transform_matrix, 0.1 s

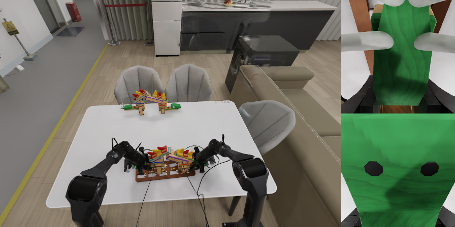R 336 -122 32, -3 50 -86, -100 -7 -1, 31. L 322 121 84, 3 -50 -87, 100 7 -1, 31. Camera -68 23 907, 69 -3 -72, -5 -100 0
right matrix: 0.062 -0.998 -0.027 0.336 -0.861 -0.067 0.504 -0.122 -0.505 -0.008 -0.863 0.032; gripper: 0.031
left matrix: -0.064 0.998 0.028 0.322 0.866 0.070 -0.496 0.121 -0.496 -0.008 -0.868 0.084; gripper: 0.031

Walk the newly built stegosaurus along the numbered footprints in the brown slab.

right gripper: 0.000
left matrix: -0.062 0.998 0.031 0.323 0.870 0.069 -0.489 0.112 -0.490 -0.003 -0.872 0.079; gripper: 0.000
